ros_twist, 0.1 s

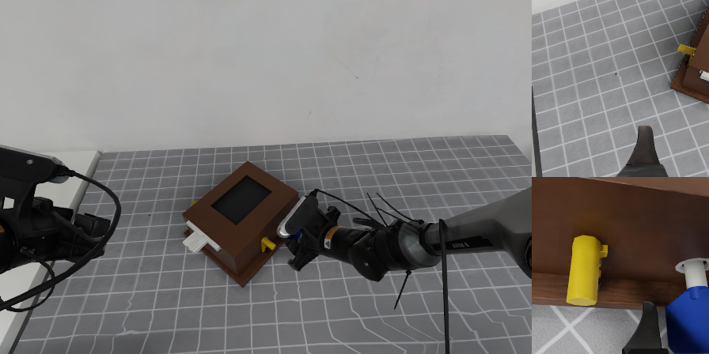R 336 -8 45, 55 47 -69, 75 -65 16, 51. L 228 293 266, 65 -5 -76, -25 -96 -15, 45. Camera 11 38 597, 66 2 -75, 0 -100 -3

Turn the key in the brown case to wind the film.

right_twist: {linear: {x: 0.001, y: -0.001, z: 0.000}, angular: {x: 0.35, y: 0.37, z: 0.01}}
right_gripper: {position: 0.051}
left_twist: {linear: {x: 0.000, y: 0.000, z: 0.000}, angular: {x: 0.00, y: 0.00, z: 0.00}}
left_gripper: {position: 0.045}
